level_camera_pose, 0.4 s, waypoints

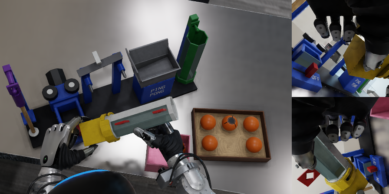R 48 707 301, -82 -52 25, -2 -41 -91, 46, tips 8 -74 140, 8 -139 138, 15 -88 86, 26 -93 78, 38 -100 70. L -51 747 288, 86 31 42, -31 -34 89, 48, tips 1 74 132, 2 140 132, 11 95 81, 26 99 78, 41 103 69. Camera 865, 8 89 46, 100 -9 0
R512677325418448525498459409046t500500500i500500500m500500500r500500500l500500500 L487687322586531542469466589048t500500500i500500500m500500500r500500500l500500500

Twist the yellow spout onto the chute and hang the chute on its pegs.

R512677325418448524499459409000t500501500i500501500 L487687322585529543468465588071t496491500i496511499
